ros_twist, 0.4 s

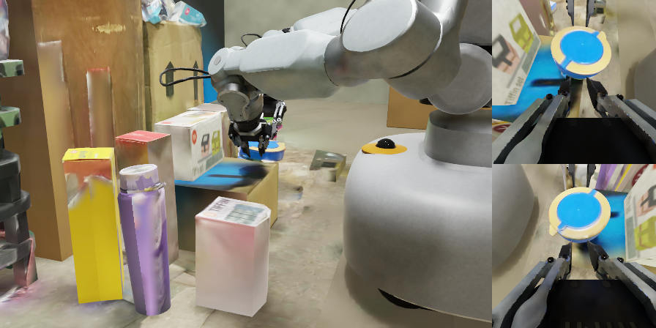R 410 -117 225, -11 66 -75, 99 16 0, 26. L 394 11 224, 11 -70 -71, -99 -16 0, 26. Camera 53 1054 529, 32 -90 -29, -94 -33 0

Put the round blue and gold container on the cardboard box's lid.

right_twist: {linear: {x: 0.099, y: -0.086, z: -0.052}, angular: {x: 0.00, y: 0.00, z: -0.02}}
right_gripper: {position: 0.026}
left_twist: {linear: {x: 0.101, y: -0.087, z: -0.051}, angular: {x: 0.01, y: -0.01, z: -0.03}}
left_gripper: {position: 0.026}
